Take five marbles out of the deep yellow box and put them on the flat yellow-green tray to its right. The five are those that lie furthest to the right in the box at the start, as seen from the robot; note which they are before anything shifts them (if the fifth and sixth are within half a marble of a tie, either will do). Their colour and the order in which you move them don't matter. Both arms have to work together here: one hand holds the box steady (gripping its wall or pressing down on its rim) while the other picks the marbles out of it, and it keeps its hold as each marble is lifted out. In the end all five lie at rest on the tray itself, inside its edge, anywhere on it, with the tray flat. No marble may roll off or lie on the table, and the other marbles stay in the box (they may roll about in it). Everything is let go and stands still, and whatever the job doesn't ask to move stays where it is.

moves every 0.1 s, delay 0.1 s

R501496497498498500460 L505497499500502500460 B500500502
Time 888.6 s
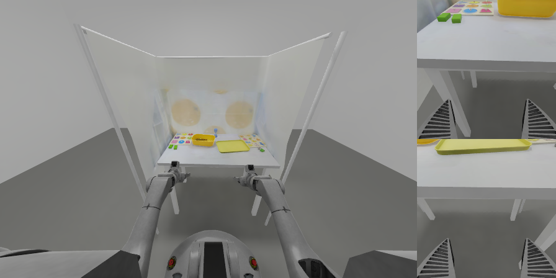C527 R562662409499566575600500500119e553601264 L449655414498562579600501501119e439601265 E500527

R502492493496496500460 L511495498500503499460
R503489493496496501460 L514494497500504499460
R503489493496496501460 L515495496500504498460
R504490492496496500460 L514495496500504498460
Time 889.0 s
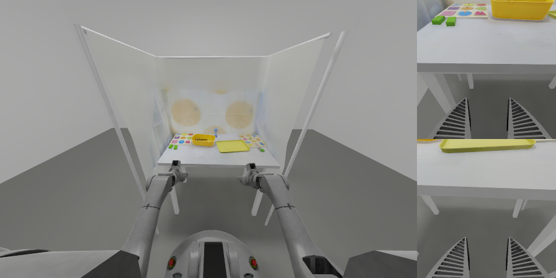C527 R562659407495569572600501505053e556601265 L453653414502561579600500498053e439601265 E500527

R505489493496496500477 L514495496500505499481
R503489493496496500492 L514494496500505499500
R503489493496495500500 L514494496500504499500
R502489493496495500500 L514495496500504499500
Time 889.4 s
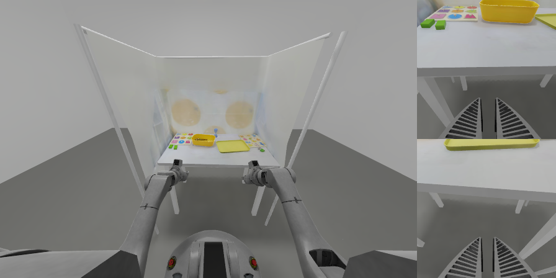C527 R564655403491574567599502512018e563601269 L459650413508560579600498491022e437601265 E500527

R503489493496495499500 L515495496500504498500
R501489493496495500500 L514494496500504499500
R502489493497496500500 L515494496500504499500
R503489493496496499500 L514495496500504498500
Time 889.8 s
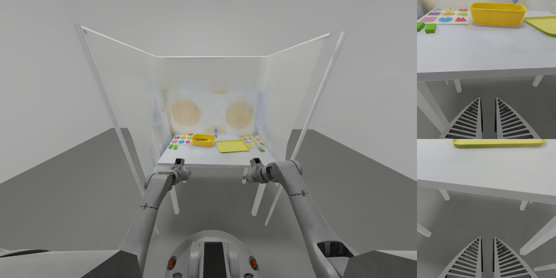C527 R563652400486577563598504518018e570599272 L464647412513560579599497486022e436600265 E500527

R509490493495496496500e559481515 L514495497500505498500
R512489493495496496500e554478517 L514494497500505499500
R515487494495496496500e546477515 L514493497500504499500
R516486497497496496500 L514492498501504499500
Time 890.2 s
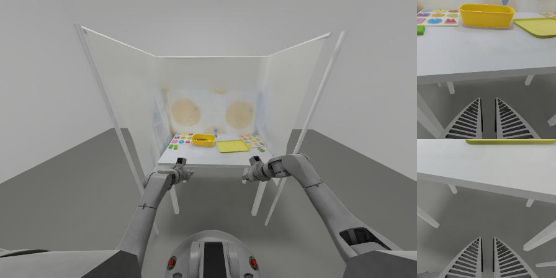C527 R562649396482581556597504524018e587594276 L469646410519560578598495480022e435600265 E500527

R511487498498496497500 L515492498501504499500
R504490494496496497500 L514492498500504499500
R506490495496496497500e525478513 L515492497500504498500
R509488498497496497500 L514491498501504499500
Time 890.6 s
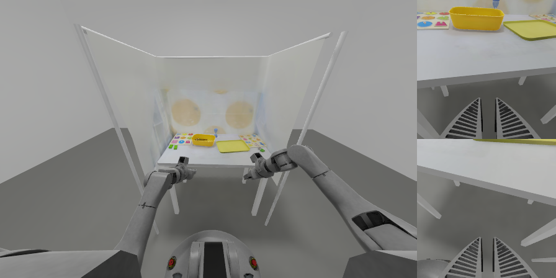C527 R563645393481584551595502531018e598586281 L474643410524559577597493475022e434600266 E500527

R508487499498496497500 L514492498501505499500
R504488497497496497500 L514492498500505499500
R505489496497496497500 L514491499500504499500
R506487498498496497500 L514490499501504498500
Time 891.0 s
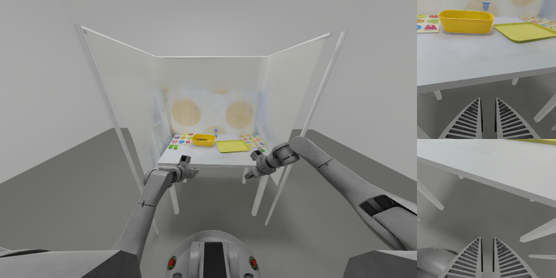C527 R564641391481587545593501537018e605578286 L480639409530558576595492469022e433599267 E500527

R503488497497496497500 L514491498501504498500
R503488497497496497500 L514491498500504499500
R505486500498497497500 L515490499500505499500
R503487498497497497500 L514490499501505499500
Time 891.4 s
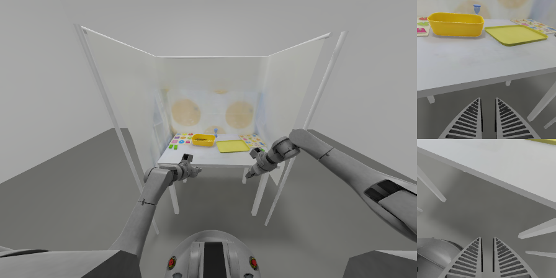C527 R564637388482590539590499543018e610569290 L486636408535557574593490463022e432599268 E500527

R503487498497496497500e511473512 L513491499501504499500
R503478497496493494500 L525485497501507498500
R500469496494490492500 L536478496501510497500
R501460501494490490500e503429536 L537475497501511496500
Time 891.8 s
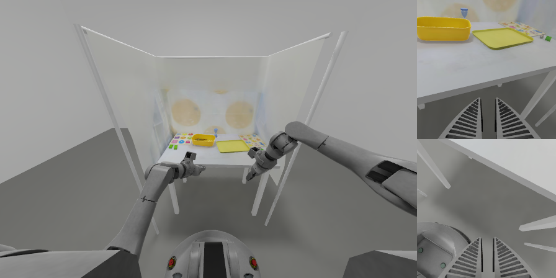C527 R563636381486595527584498554018e612555298 L495631407544555571588488454022e431597272 E500527

R499454506495490490500 L537474498502512496500
R494451510496490490500e484424536 L536476498502512497500
R490453509496490490500 L536476498501511497500
R489462513499493494500 L524481500501507498500
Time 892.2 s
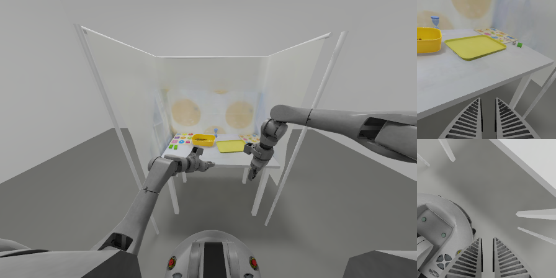C527 R563625377498599513575493565018e610532309 L511621405558551563579485440022e430594278 E500527

R491477509500496497500 L511490501501504499500
R498491503499498497500 L507497500
R500494501499498497500e493481505 L507497500500502500500
R499494501e494481503 L507495500e496496506
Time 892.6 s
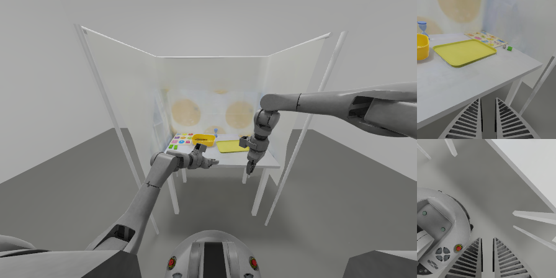C527 R561620378502599510572491569018e604521315 L514619405561550562576485437022e429592282 E500527

R495491505501499499500 L506496499500502499500
R495493502500499499500 L502499500
R497497500499499499500 L504498500
R499498498498499499500e493482502 L506496500500502499500
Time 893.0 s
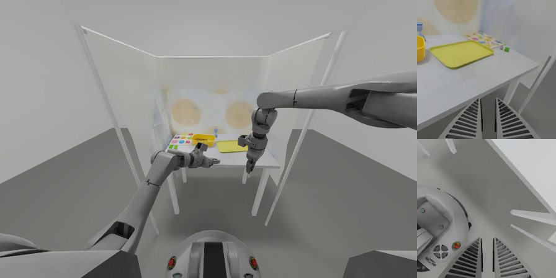C527 R560618379503599511571490570018e602517316 L516618405562550561575484436022e428591283 E500527

R501497499499499498500e493478502 L506496500
R495490506501498499500 L505497500500502500500
R495493503 L505497499
R499497501499499498500 L505497499500502500500
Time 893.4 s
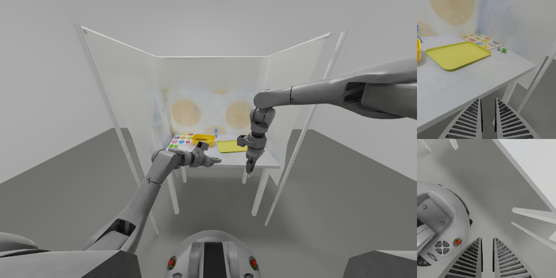C527 R559617378504599509570491571018e599511316 L518616405564549559574484434022e428591284 E500527

R500497500e490481502 L505498499
R500497500499499498500e490477501 L505498499500501499500
R494491506 L505498499
R495494504 L504499499
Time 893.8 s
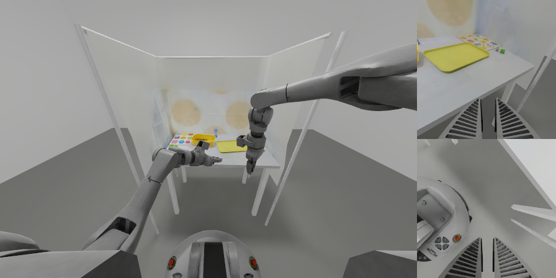C527 R560616378507599508569490572018e597506317 L519615405565549559573484433022e428590285 E500527

R498499501e497494500 L503500499e496497502
L502500499e496497502
R497498502 L498500502
R497499501
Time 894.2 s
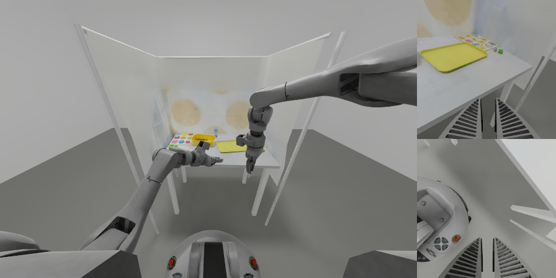C527 R560616378507599508569489572018e596505317 L520615405565549558572483433022e428590285 E500527

hold
hold
hold
hold
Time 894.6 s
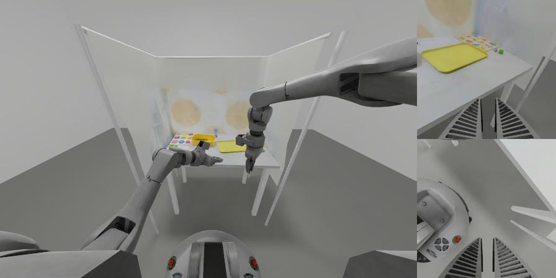C527 R559616378507599508569490572018e596505317 L520615405565549558572483433022e428590285 E500527

hold
B505498503
B510497506
B514496508
B518494510
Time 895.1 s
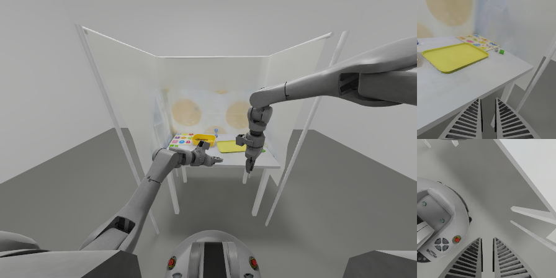C527 R559616379507599508568490572018e596504319 L519615406565549558573483433022e428590286 E500527

B520493510
B521493511
B521492510
B521492510
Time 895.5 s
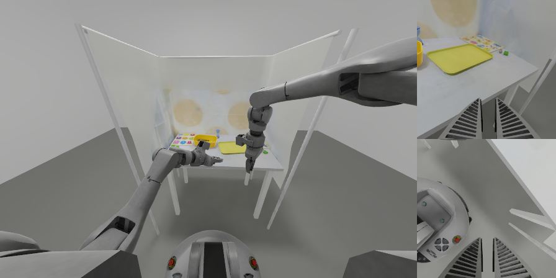C527 R560619380507599508568490572018e597507319 L520618407565549559573483433022e429593287 E500527

B521492510
B521492510
B521492510
B521492510
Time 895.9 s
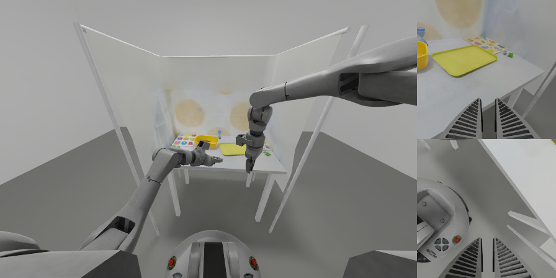C528 R561621383507599508569490572018e597510322 L522620410565549558572483433022e429595291 E500527

B521492510
B521492511
B521492511
B521492511
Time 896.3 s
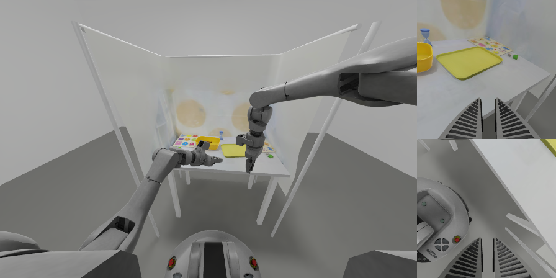C528 R563622375507599508569490572018e599511314 L524621402565549558572483433022e431596283 E500527

B521492510
B521492510
B521492510
B521492510
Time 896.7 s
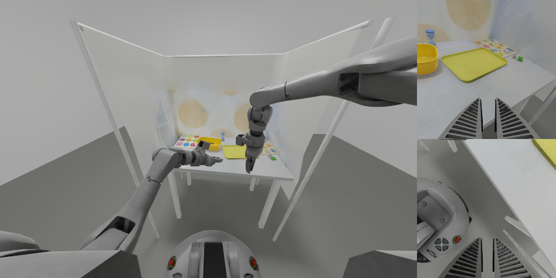C527 R557622380507599508569490572018e594510319 L518621406565549558572483433022e425595288 E500527

B521492511
B521492510
B521492510
B521492510
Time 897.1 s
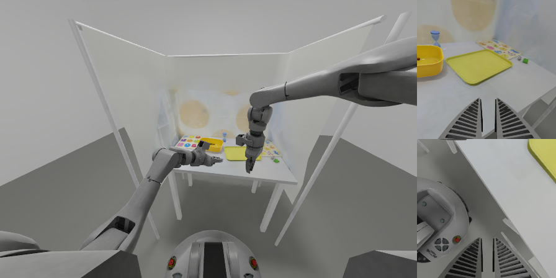C528 R559621379507599508569490572018e595510318 L520620405565549558572483433022e427595286 E500527

B521492510
B521493511
B520492510
B520492510
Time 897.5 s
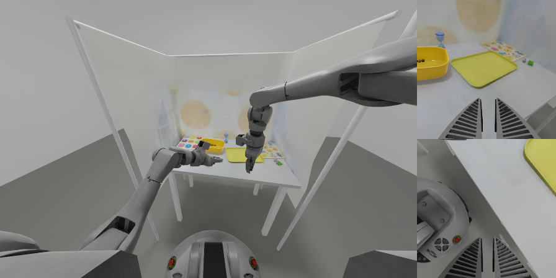C528 R557621379507599508569490572018e594510318 L518620406565549558572483433022e426595287 E500527

B520492510
B521492510
B521492511
B521492511
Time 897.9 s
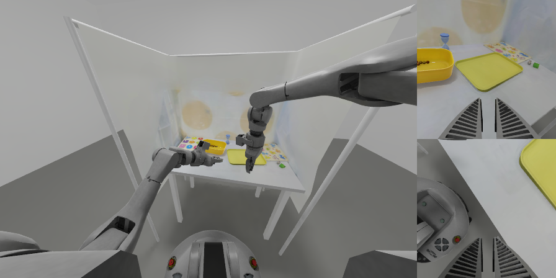C527 R563622376507599508568490573018e600510315 L523621402565549559573483434022e432596282 E500527

B521492511
B521492510
B521492510
B521492510
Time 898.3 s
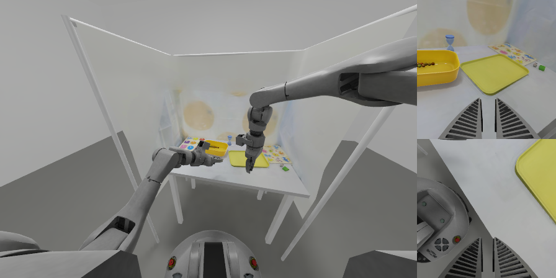C528 R560620380507599508569490572018e596509319 L521619407565549558572483433022e428594288 E500527

B520492510
B520492510
B520492510
B520492510
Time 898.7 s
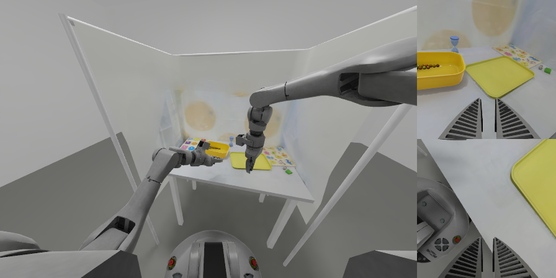C528 R560620382507599508569490572018e597509321 L521619409565549558572483433022e429594289 E500527

B521492511
B521492511
B521492510
B521492510
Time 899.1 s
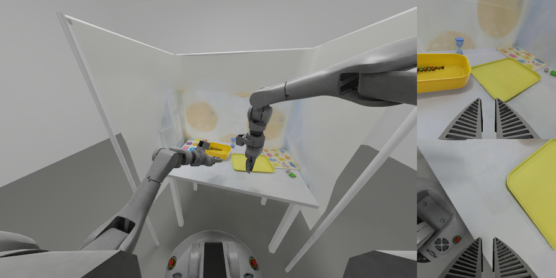C528 R557621380507599508569490572018e593509319 L518620407565549558572483433022e425595288 E500527

B521492510
B520492510
B520492510
B520492510
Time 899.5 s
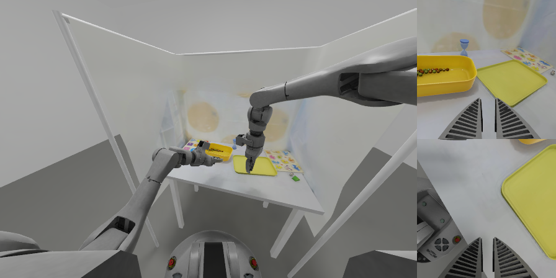C527 R560613378507599508569490572018e596501317 L520612404565549558573483433022e428586285 E500527

B520492510
B521492511
B521492511
B521492511
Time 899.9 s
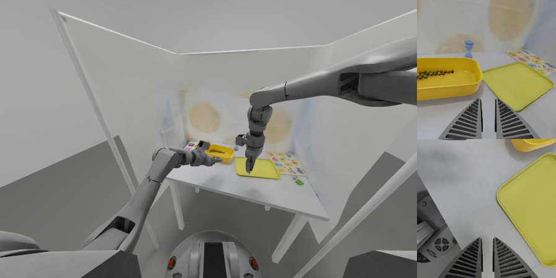C527 R557618382507599508569490572018e594507321 L518618409565549558573483433022e426592289 E500527

B521492510
B520492510
B520492510
B520492510
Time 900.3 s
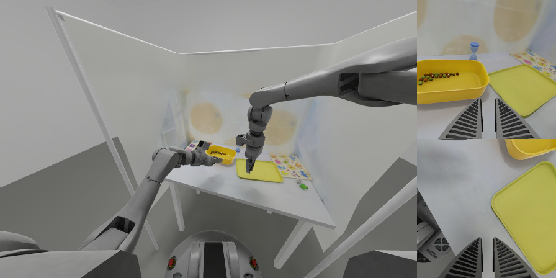C527 R560617380507599508568490573018e597505319 L520616406564549559573483434022e430590285 E500527

B520492510
B520492510
B520492511
B521492511
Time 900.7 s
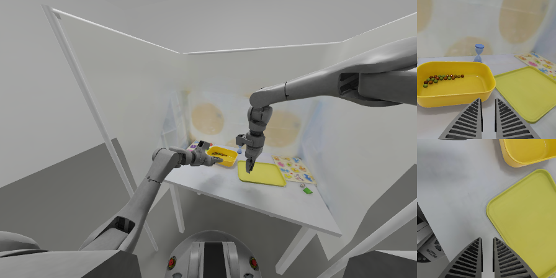C527 R557618378507599508570490571018e592506317 L518617406566549557571483432022e423591288 E500527

B521492510
B521492510
B521492510
B520492510
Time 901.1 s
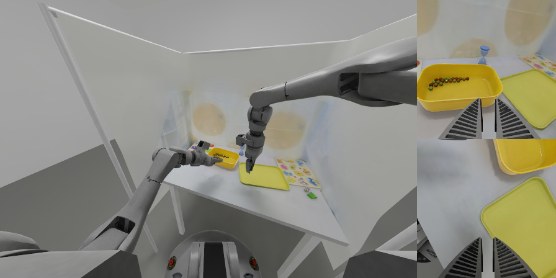C527 R558621381507599508568490573018e596509321 L519620407564549559573483434022e428595287 E500527

B520492511
B520492510
B520493510
B521493510
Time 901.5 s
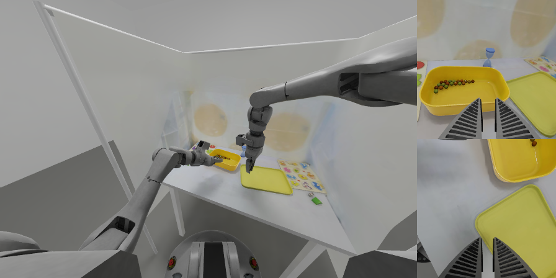C528 R559623382507599508567490573018e597511321 L519622408564549559574483434022e429596287 E500527

B521493510
B521493511
B521493511
B521494510
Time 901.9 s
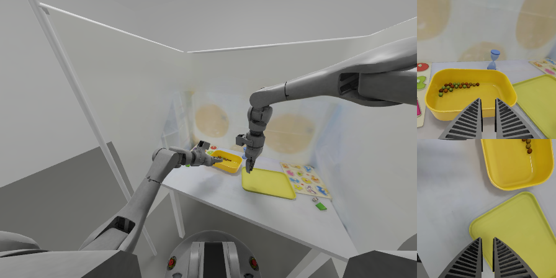C527 R559617380507599508568490573018e596506319 L519616406564549559573483434022e428591285 E500527

B521494510
B521494510
B521495510
B521495510
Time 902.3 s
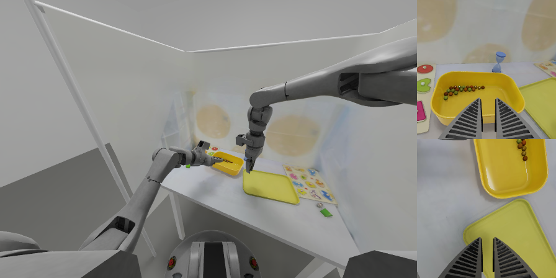C527 R558617380507599508567490573018e596506320 L518616406564549559574483434022e428591285 E500527

B522496510
B522496511
B522496511
B522496510
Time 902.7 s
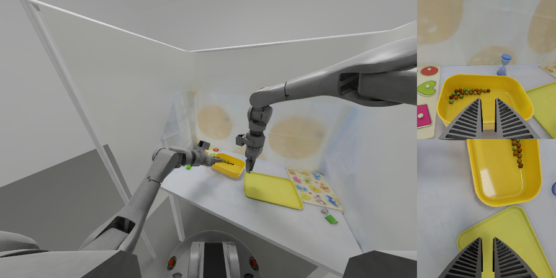C527 R558618380507599508569490571018e594507318 L519617407566549558572483432022e426592288 E500527

B522496510
B522496510
B522496510
B522495510
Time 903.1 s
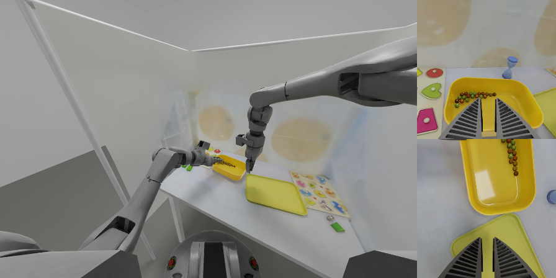C527 R557620381507599508569490572018e594509321 L518620408565549558572483433022e426594289 E500527

B522495510
B522495511
B522496511
B522496510
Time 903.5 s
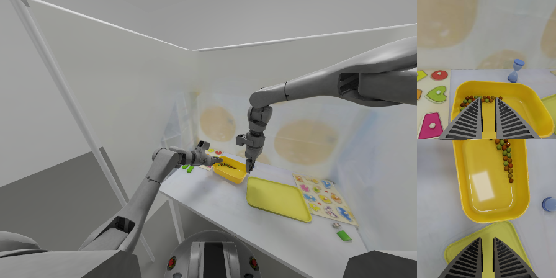C527 R562619376507599508569490572018e598507314 L522618402565549558572483433022e430592283 E500527

B521496510
B521496510
B522496510
B522496510
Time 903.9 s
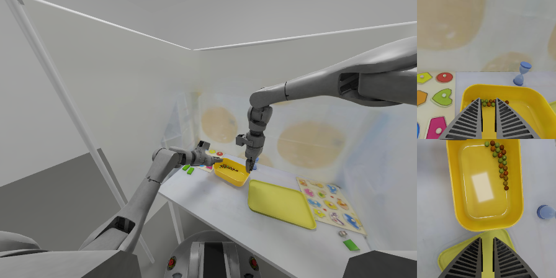C527 R562619379507599508568490572018e598508319 L522618406565549558573483433022e430593286 E500527

B522496510
B522495511
B522495511
B522495511
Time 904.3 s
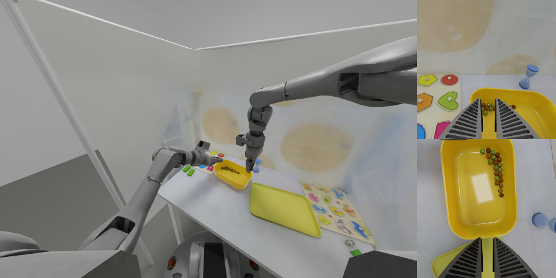C527 R558618379507599508569490571018e594507318 L519617406566549558572483433022e426592288 E500527

B522496510
B522496510
B522496510
B522496510
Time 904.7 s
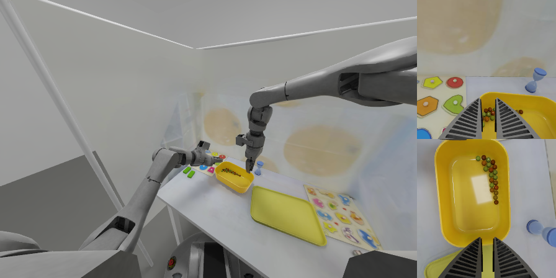C527 R561618380507599508568490572018e598506319 L521617406565549559573483434022e429592286 E500527

B522495510
B522495510
B522495510
B517497507
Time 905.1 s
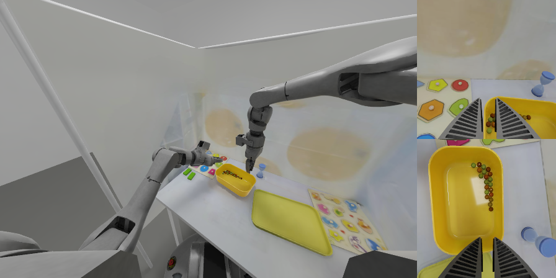C527 R558616382507599508569490572018e594505320 L518616408565549558573483433022e426590289 E500527

B512498504
B508500502
hold
hold
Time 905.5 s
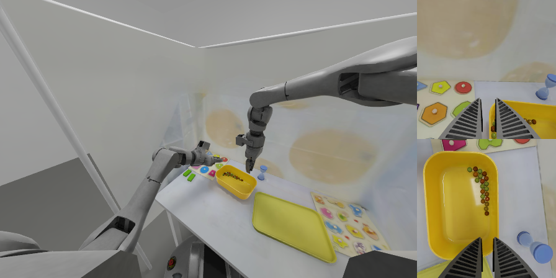C528 R560621378507599508569490572018e596509317 L521620405565549558572483433022e428595285 E500527

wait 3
R497505501501499498500 L501504499
R494509503503499497500 L502509499
R492513503503499497500 L503513498
R493514502503499497500e487493504 L502514498
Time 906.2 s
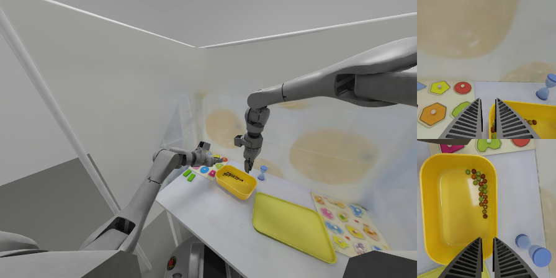C528 R558623380510599511567485572018e594509319 L521622405565548559573483433022e429595284 E500527

R492515502503500497500e485491504 L503514498
R491504506503499498500 L502510498
R494506504502499498500 L502510498
R497511504503500497500 L502511498
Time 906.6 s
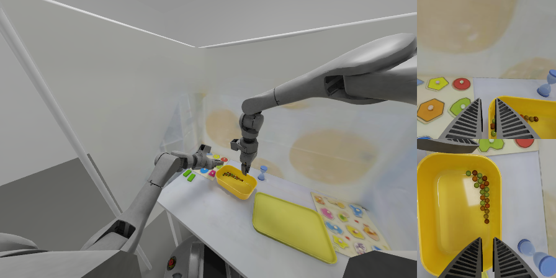C528 R556627380513598514567481572018e591508320 L522625404565548559573483433022e429596283 E500527

R496514502503500497500 L502513498
R496514500502499498500 L501512498
R496513500501499498500e491500503 L501511498
R496512500501500498500e490500504 L501510498500501500500
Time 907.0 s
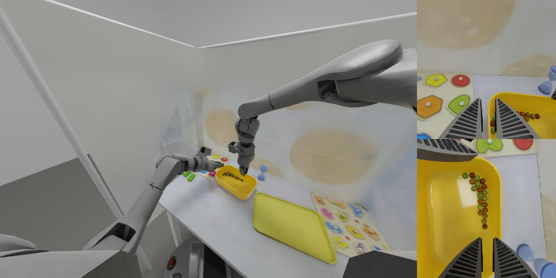C528 R555633382517597518565475571018e588510321 L522630403565548559573483433022e429597282 E500527

R495506502 L501508499
R498506502502499498500 L500508498
R500509500 L501508498
R499510498501500499500 L501508498
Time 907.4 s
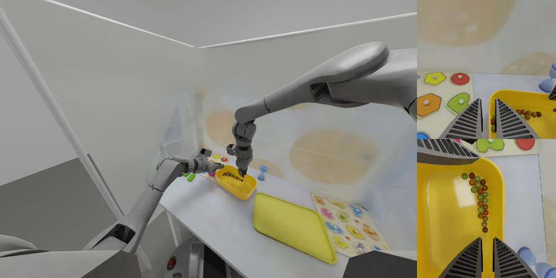C528 R554634383519596521565472571018e586510322 L523631404565548558572483433022e429597281 E500527

R500509499501500499500 L501508498
R499508499501500499500 L501507497
R499507499501500498500 L501507497
R499507498 L501506498
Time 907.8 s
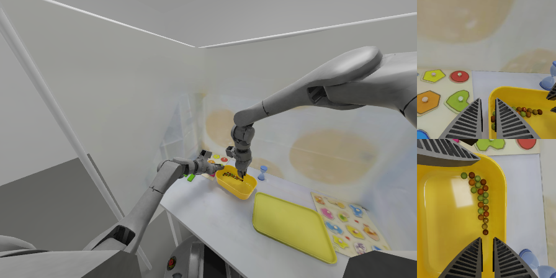C528 R554637383521595523564469570018e585512323 L523634403565548558572483433022e429597281 E500527

R499507499 L501506498
R500507500501500499500 L501506498
R500506500 L501507498
R499507498501500499500 L500506498
